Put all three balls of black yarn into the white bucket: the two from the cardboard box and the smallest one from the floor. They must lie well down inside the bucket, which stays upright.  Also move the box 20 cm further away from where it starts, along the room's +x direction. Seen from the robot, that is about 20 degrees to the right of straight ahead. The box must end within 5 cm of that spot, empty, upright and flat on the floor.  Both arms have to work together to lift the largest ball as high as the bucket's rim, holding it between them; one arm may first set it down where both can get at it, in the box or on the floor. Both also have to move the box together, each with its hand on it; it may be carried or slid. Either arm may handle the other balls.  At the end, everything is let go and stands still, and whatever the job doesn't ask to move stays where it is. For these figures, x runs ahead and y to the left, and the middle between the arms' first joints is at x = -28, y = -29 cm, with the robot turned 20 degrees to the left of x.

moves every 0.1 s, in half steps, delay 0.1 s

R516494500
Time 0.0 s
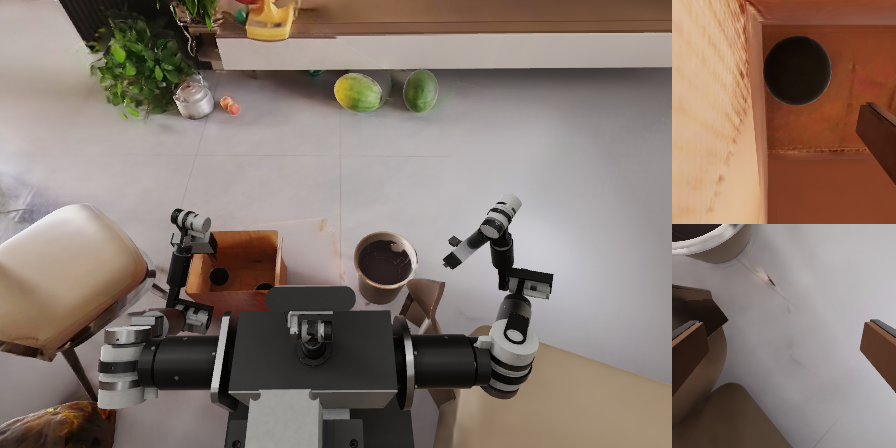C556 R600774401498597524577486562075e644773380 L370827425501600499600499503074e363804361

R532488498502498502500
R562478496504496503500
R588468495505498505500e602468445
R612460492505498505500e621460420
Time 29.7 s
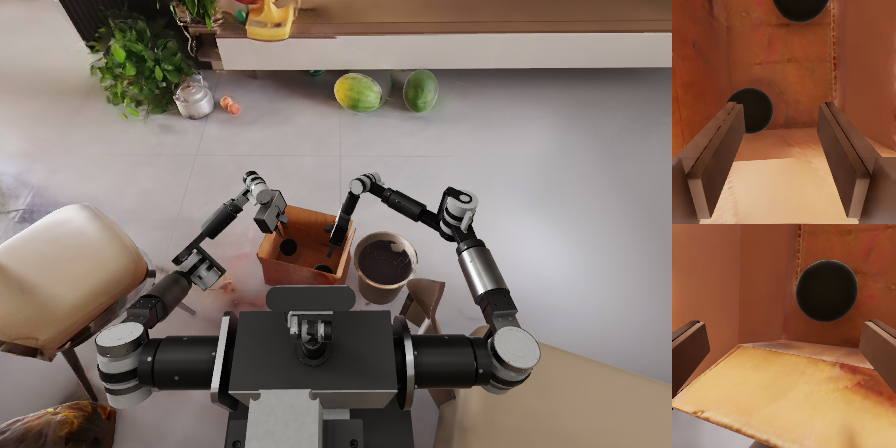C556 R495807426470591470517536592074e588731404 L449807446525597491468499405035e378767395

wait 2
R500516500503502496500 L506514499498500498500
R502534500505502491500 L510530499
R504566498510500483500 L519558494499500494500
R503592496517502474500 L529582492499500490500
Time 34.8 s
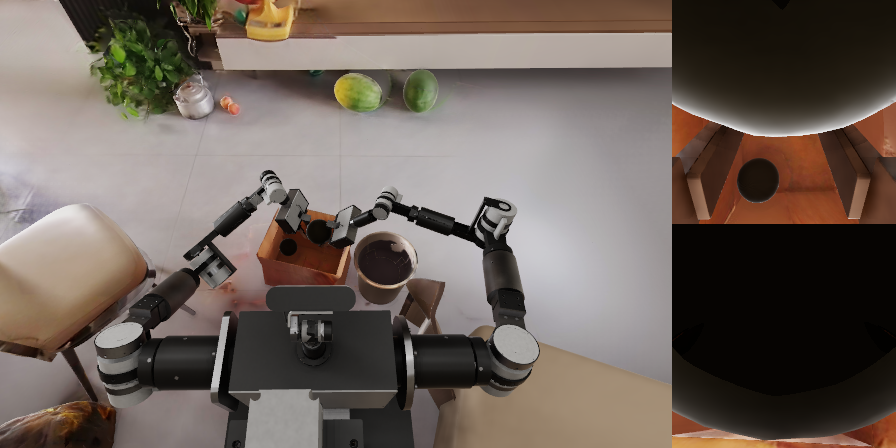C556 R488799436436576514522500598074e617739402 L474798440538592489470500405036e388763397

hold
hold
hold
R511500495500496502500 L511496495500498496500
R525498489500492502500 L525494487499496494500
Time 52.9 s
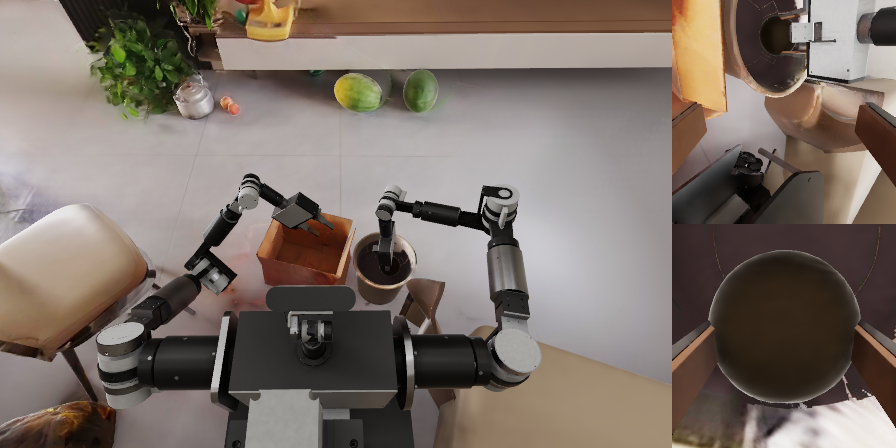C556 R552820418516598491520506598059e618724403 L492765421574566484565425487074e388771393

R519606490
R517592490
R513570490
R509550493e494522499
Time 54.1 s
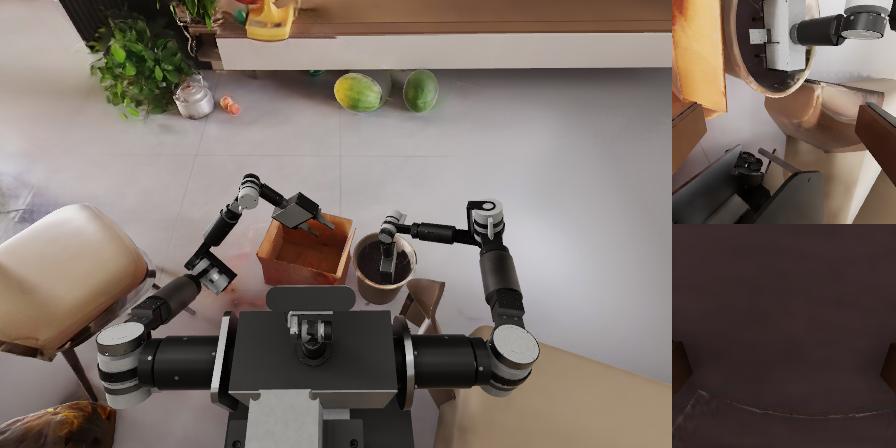C556 R557849415517598490521506598074e618739402 L492765421574566484565425487074e387771393

hold
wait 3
R498490500 L490508497499492504476
R498478500 L481516496497482510476
R492452503502500502500 L463530495497462521493
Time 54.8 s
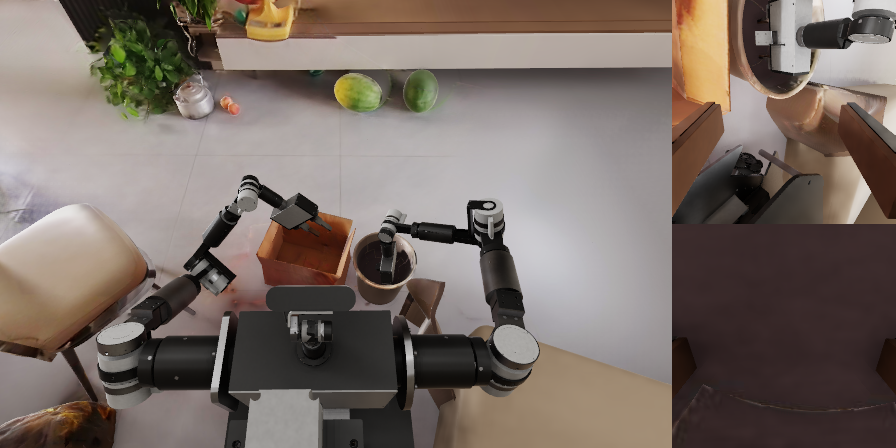C556 R557847415517598490520506598074e618738402 L490766421573568488567426491053e386772393

R489430505 L445544495494446531500
R483406510503500506500 L434554490493434537500e478502501
R477386513505500509500 L424560487491424541500e498500502
R473374513507502507500 L418562488491424543500
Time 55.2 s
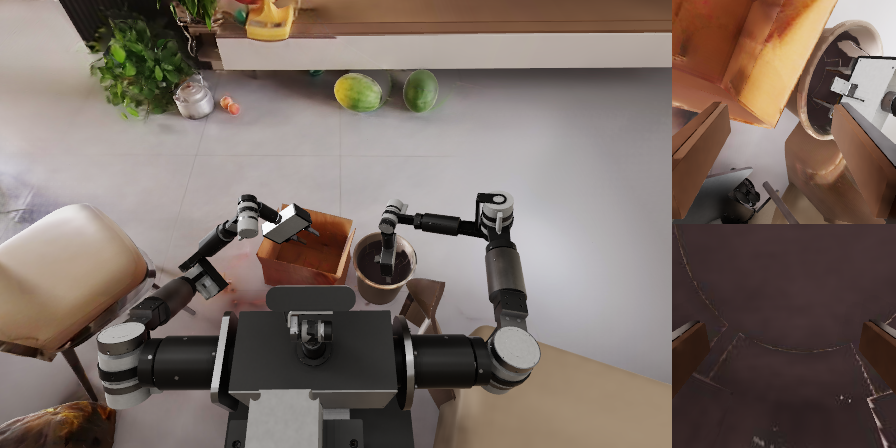C556 R554830416514599492520505598074e620728403 L477777420552584513579447530050e383774392

R469368512505502505500 L420562490491424543500
R454388506505500511476 L418560490491424543500
R441408499508500515476 L418558490489424544500e566526476
R418436486511502523493 L426552491491432539500e565536468
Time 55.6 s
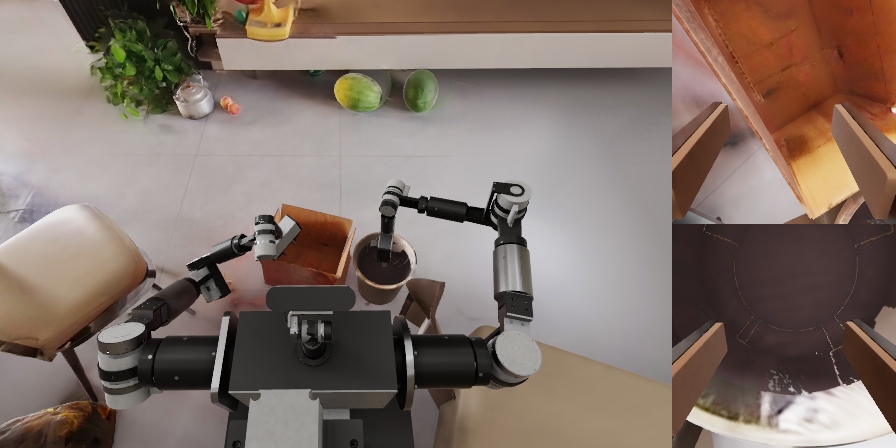C556 R545804417507600496521502598053e621715403 L457790418507597525559476577050e390774391

R396464475514502531500 L444548489492442529500
R383488466515502536500 L457534493495460521500
R371502466515502540500 L473520495496476515500
R369508466517502538500e469524508 L488510498499488506500e524518481
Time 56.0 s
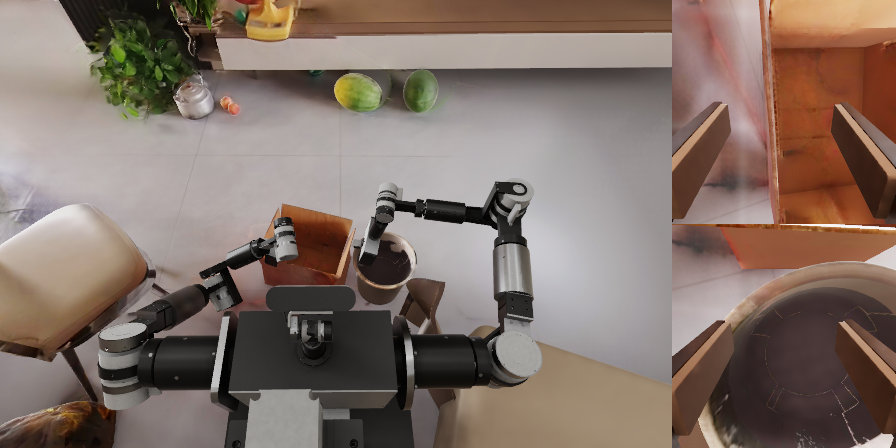C556 R521798412481598507523497597050e618714403 L445799416478596517529490595050e399780386

R367510468517502540500e459528509 Le520518481
R386510474514500534500 L504502498
R401510478512500529500
R431508482507502521500
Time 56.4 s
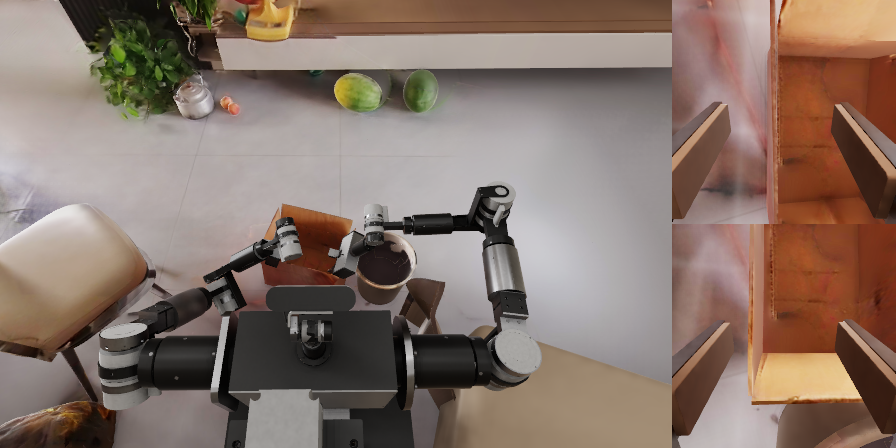C556 R494799407455587520526492596050e611720405 L444800416476596516526491596050e401782384

R456506487506500513500
R479504495
R496502499 Le507506493
Le507506493
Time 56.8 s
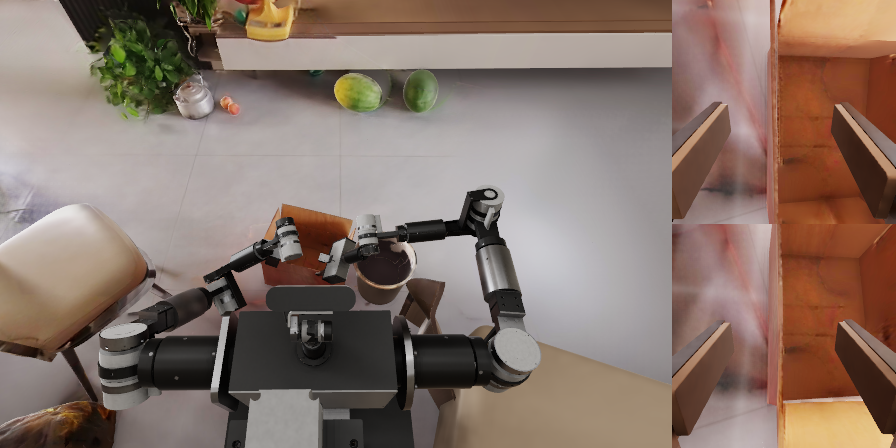C556 R485800405447582523526490596050e606725405 L444800416476596516526491596050e402782384

hold
hold
hold
R502510500 L500508500
R502518500 L500518498
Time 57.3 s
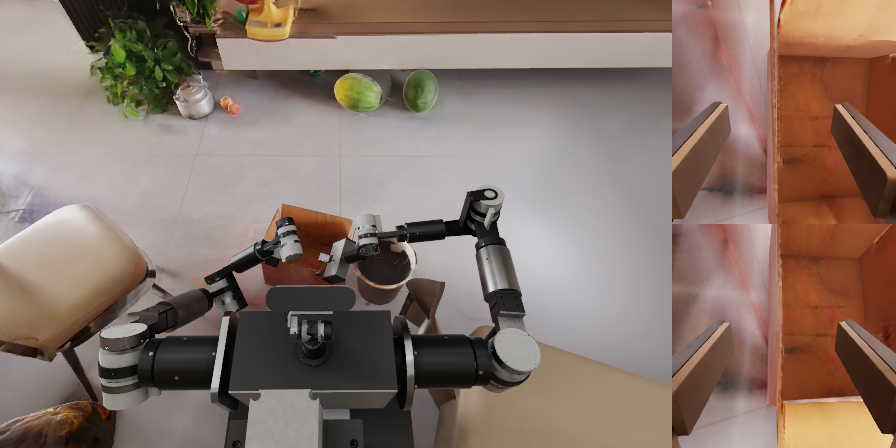C556 R485800405447582523526490596050e606726405 L444800416476596516526491596050e402783383

R502532498498502500494 L500532498498500502494
R502546498498502500494 L500546498498500502494
R502550498 L500550496
R502548498 L500548496e498534470
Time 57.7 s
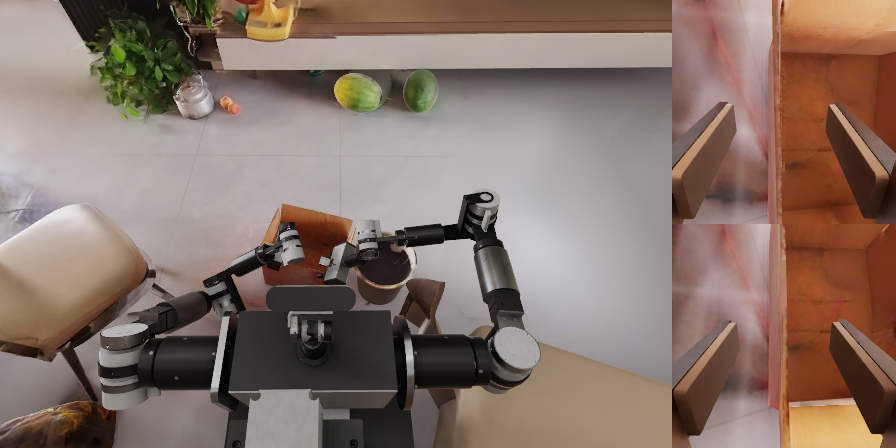C556 R486808405447582523527491596044e606730405 L444808416475596515526491596044e400786381

R502536498 L498536498e504530471
R502524498 L500524496
R502512500498500500461 L500510498500500500461
R500504500498500500461 L500502500500500500461
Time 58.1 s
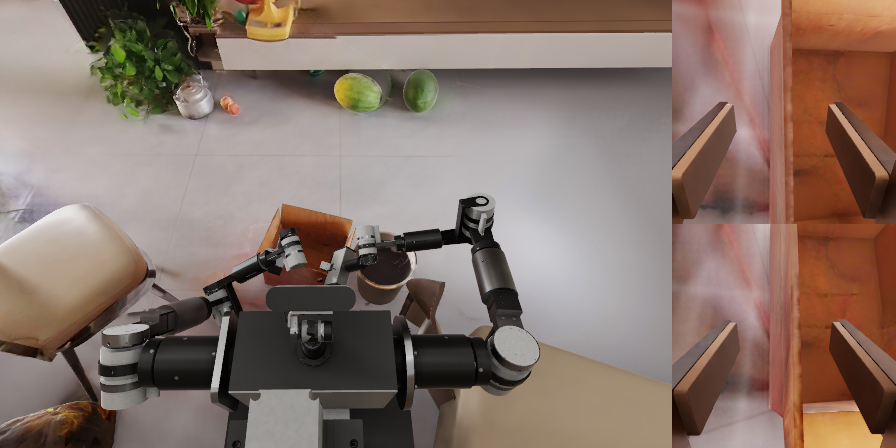C556 R486815404447582522527491596033e606735404 L444815415475596515526492596033e400791377

R500500500500500498484 L500500500500500500484
hold
hold
hold
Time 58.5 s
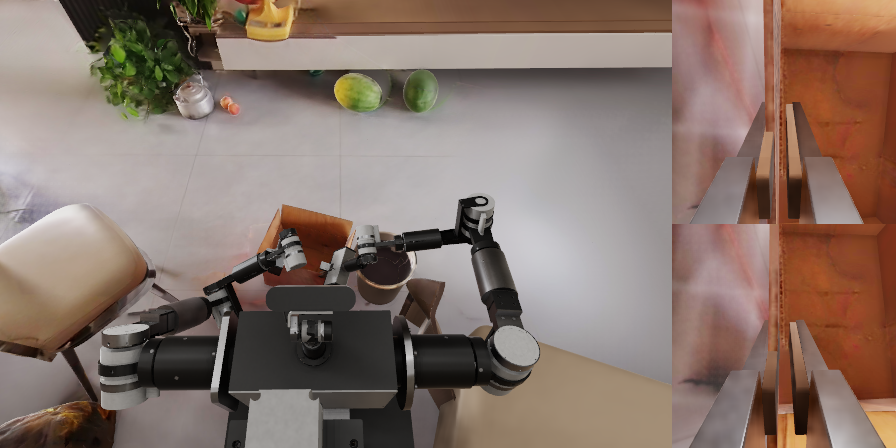C556 R486815404448582522527492596005e606735404 L444815415475596515526492596004e400791377

R500500502500500500507
hold
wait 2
R494496503 L496496502500500500496
R491492507500498500500 L490494503
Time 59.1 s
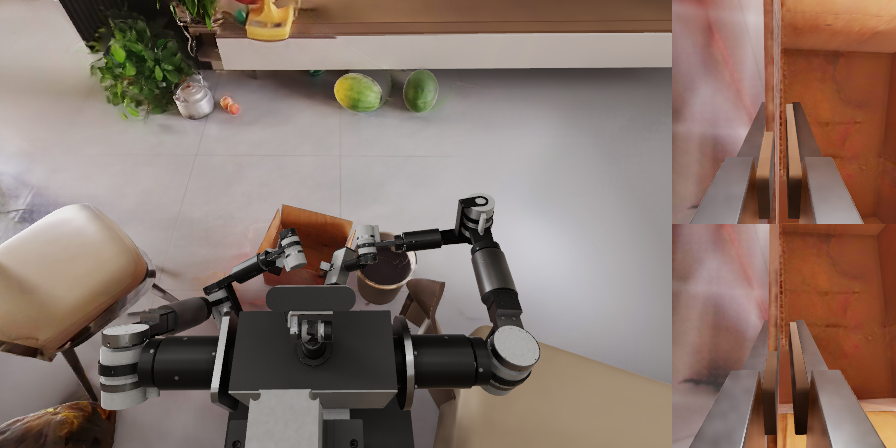C556 R486815404448582522527492596005e606735404 L444815415475596515526492596004e400791377

R483492512500496500500 L483494506500496500500
R478494517502494500500 L475494509500494500508
R469496524500494502500 L467496514500494500500
R463498527500492502500 L462500517500492500500
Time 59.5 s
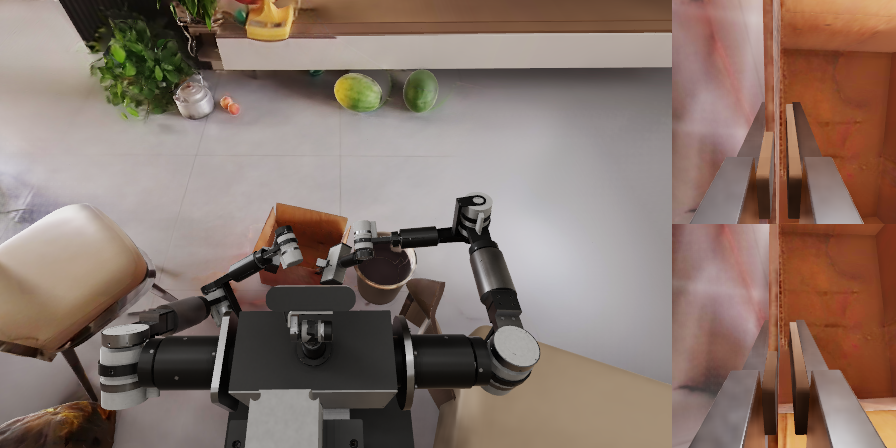C556 R482814407447582520524491597005e603734404 L440813417475596514522491597004e397791377

R458500531500492500500 L454500520500492500500e477508497
R450498536500490500500 L448500521500490500500e473508497
R448500537500490500500 L448500519500490500500
R448500535500490500500 L446500521500490500500
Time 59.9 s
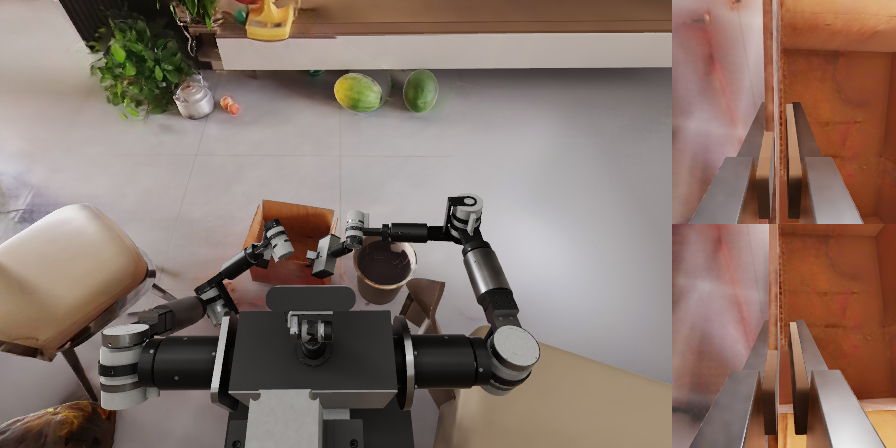C556 R472814415446582516516491598005e596736404 L429813421474596513515491598004e391792377

R448498535500488500500 L446500519500490500500
R446498535500488500500 L446500519500488500500
R446500533500488500500 L446500519500488500500
R448500533498488500500 L448500517500490500500
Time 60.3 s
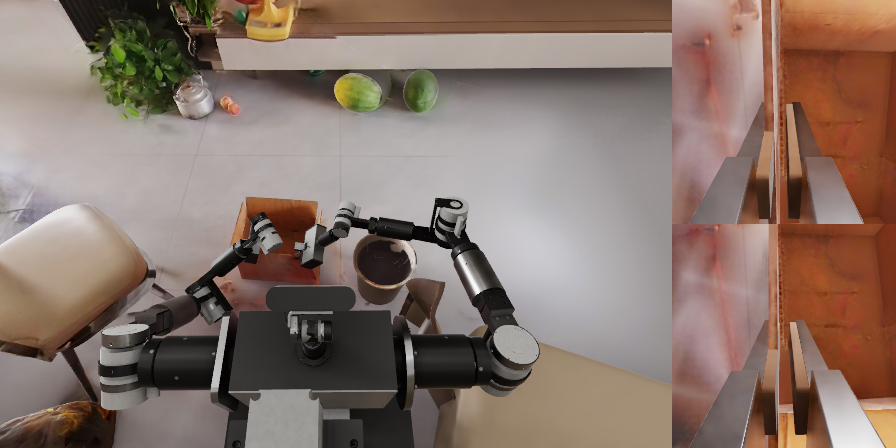C556 R461813423445582512507491599005e585739403 L417814425473596510506491599004e384792378

R451500528498490500500 L453500514500490500500
R457500526500492500500 L457500513498490500500
R464500521500494500500 L465500512498492500500
R470500516500494502500 L473500509500496500500
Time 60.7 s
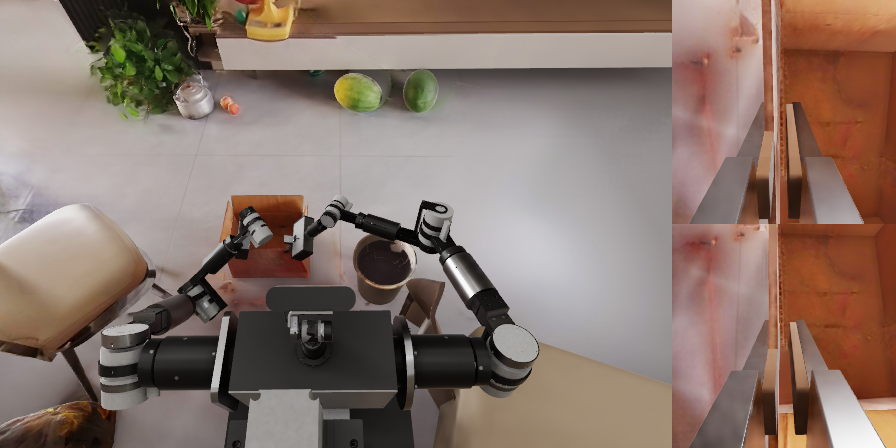C556 R451813430444583507499491600005e573742400 L408814428472596507498492600004e378792378

R479506511 L483504506500498500500
R487508506 L488508503500498500500
R494504503500498500531 L494506501500498500531
R498500500500498500531 L498502500500500500531
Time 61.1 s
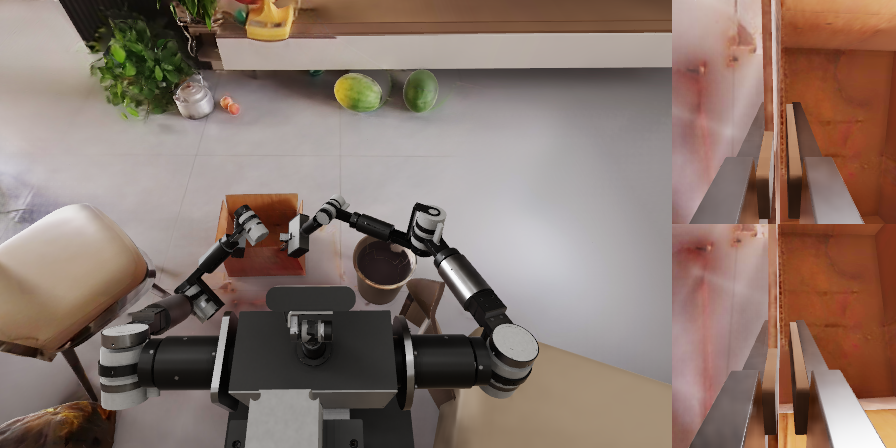C556 R447815432443582506497491600014e568744398 L404814430472596507496492600014e375792378

R498500500500500500512 L500500500500500500512
R500500498
hold
hold
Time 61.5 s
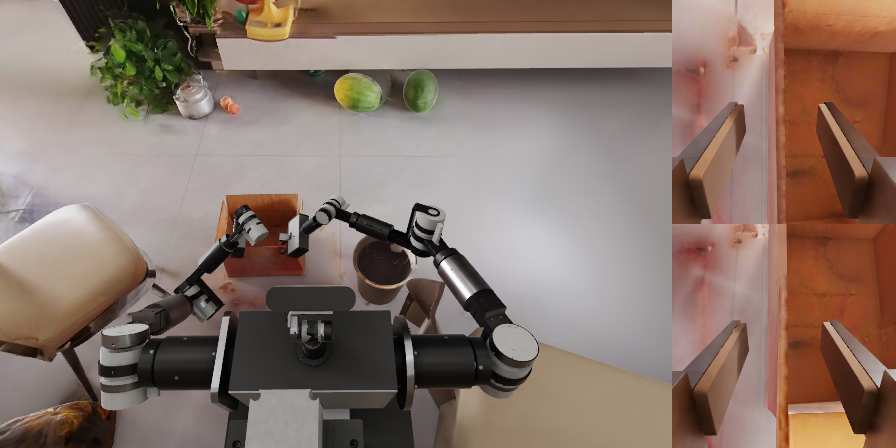C556 R447814432443582506497491600035e568743398 L404815430472596507495491600035e375792378

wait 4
R500490500 L500488500
R498478500 L500478500
R498454496 L500454496
R495434491 L497436490
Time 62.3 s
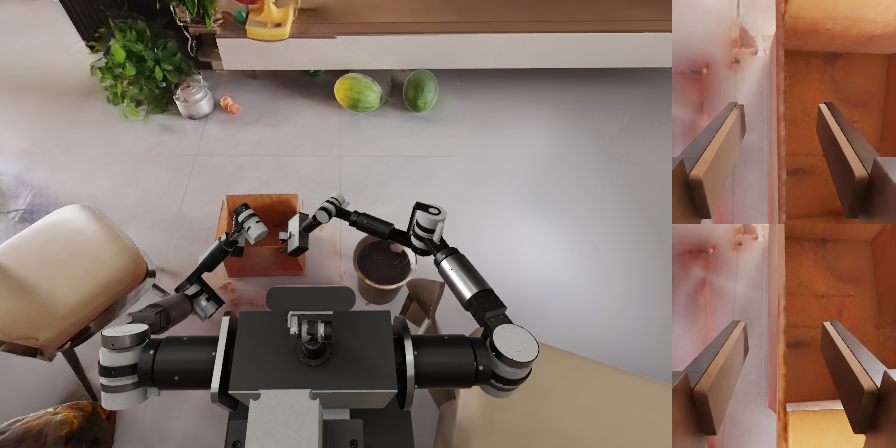C556 R447811432443582506497491600035e568742398 L403811429472596506495492600035e376790379

R498460496e500480504 L500462496e502482516
R500490500e498498500 L502492502e487488510
Re498500498 Le481488510
Re498500498 Le479486511
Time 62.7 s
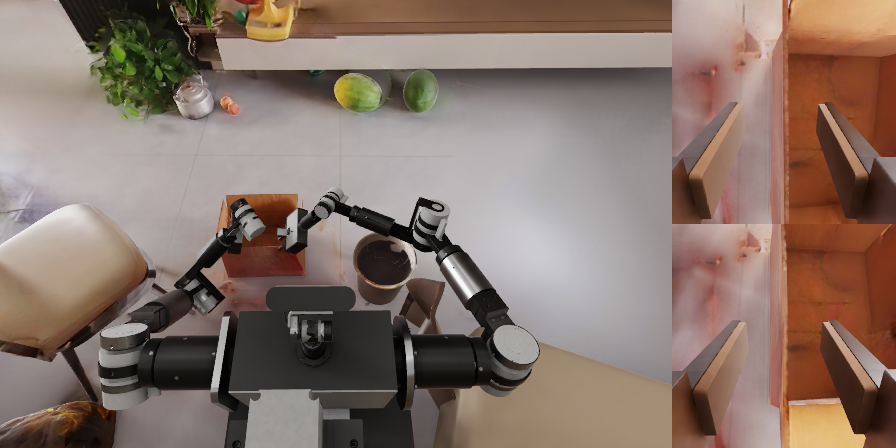C556 R446804431443582506497491600035e569738399 L404805428472596507495492600035e376787382

R494470487 L495468489
R494470487e498482502 L495468489e499486512
R498490498e498494500 L502492500e487486510
Re498500498 Le481486510
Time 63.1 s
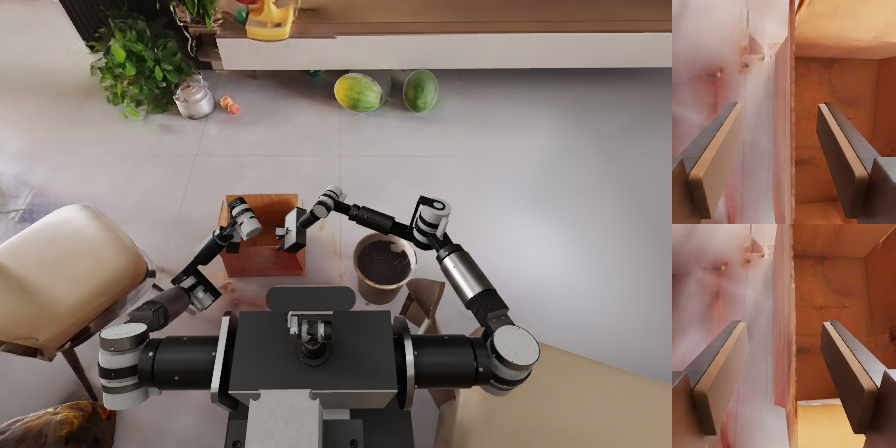C556 R446800429443582506497491600035e569735400 L403801427472596507495492600035e374784385

R495468489 L495466491
R495470489e498482502 L495466491e498482512
R498492498e498496500 L502492500e485484510
R497488490 L497488490
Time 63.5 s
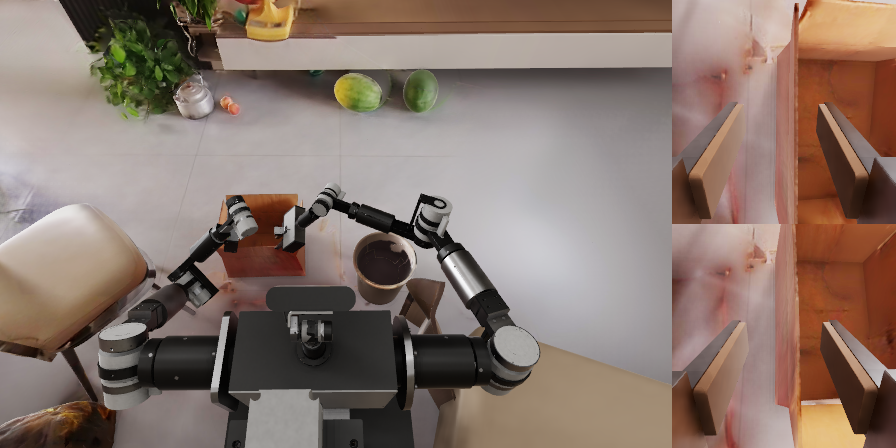C556 R445796428443582506497491600035e568733400 L403797425472596507495492600035e372781387

R497488490e498492500 L495486493e499496504
R495484489 L497484490
R495486491 L497486490
R498496498
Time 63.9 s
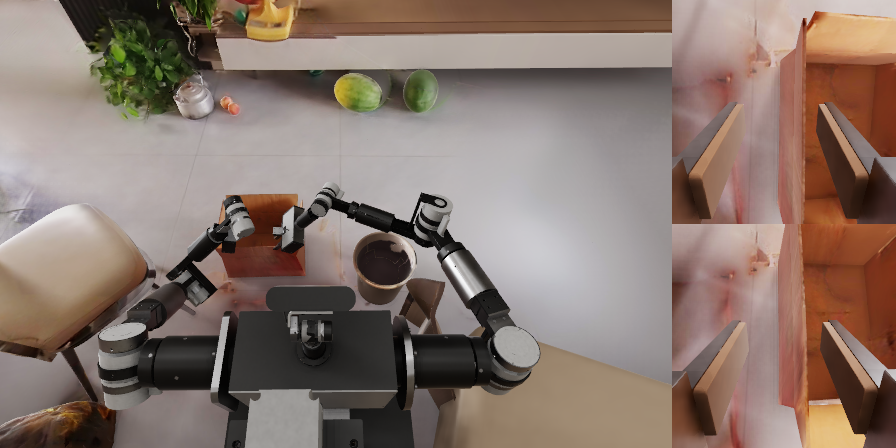C556 R444794425443582506497491600035e568732400 L402794423472596507495492600035e371780388

hold
hold
hold
hold
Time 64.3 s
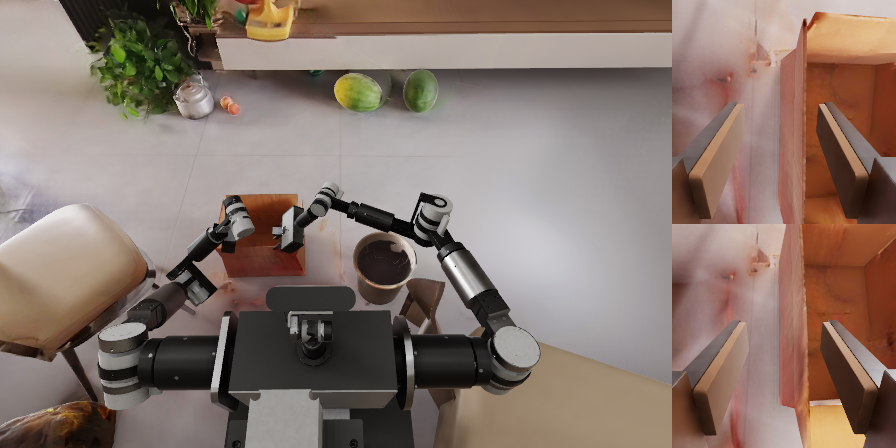C556 R444793425443582506497491600035e568731400 L402793423472596507495492600035e371780388

hold
hold
hold
hold
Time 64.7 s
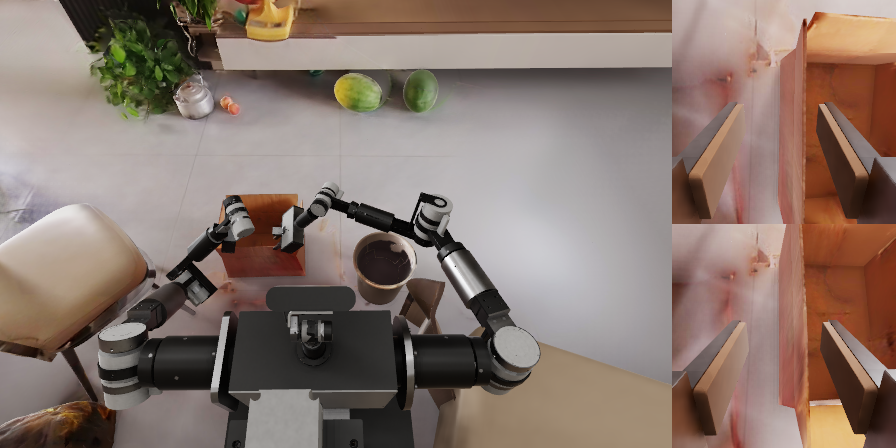C556 R444793425443582506497491600035e568731400 L402793423472596507495492600035e371780388

hold
hold
hold
hold
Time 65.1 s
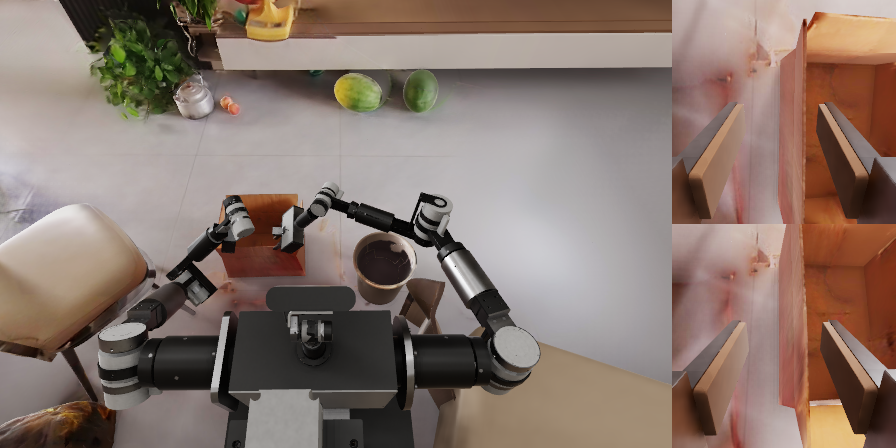C556 R444793425443582506497491600035e568731400 L402793423472596507495492600035e371780388

done
